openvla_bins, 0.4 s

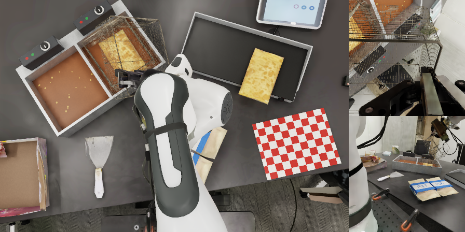R -153 -121 727, -77 -31 56, -63 25 -73, 5. Camera 1072, -5 -13 -99

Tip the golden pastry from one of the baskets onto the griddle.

91 135 136 132 150 119 1
